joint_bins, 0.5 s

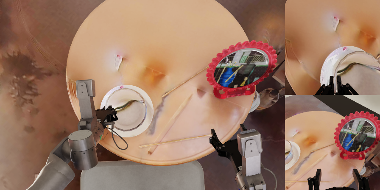R joints -59 17 1 -127 8 12 -3, 259 -235 224, 80 11 -59, 14 -99 0, 70. L joints 1 25 46 -91 -61 21 37, 361 95 72, 54 -21 -81, -2 -97 24, 6. Camera 147 -3 1199, 22 -1 -98, -4 -100 0

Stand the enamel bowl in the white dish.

128 128 128 128 128 128 128 255 128 127 129 129 130 127 128 116
